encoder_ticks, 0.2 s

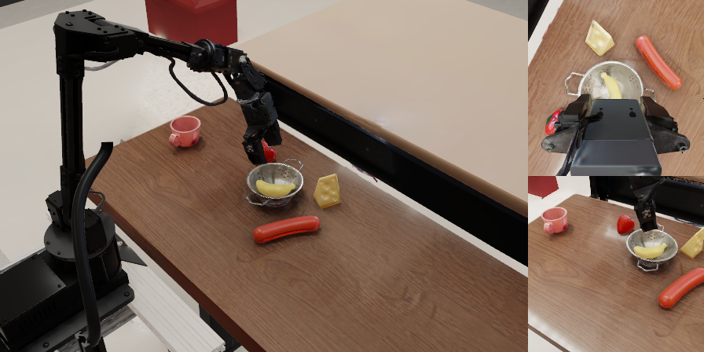R joints 2 13 18 -24 56 80, 335 -38 105, 12 -33 -94, -91 -42 3, 55. Camera -237 -615 699, 55 56 -63, 71 -70 0
2076,2200,2253,1780,2684,2958,55

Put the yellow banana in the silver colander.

2077,2175,2230,1796,2721,2938,56
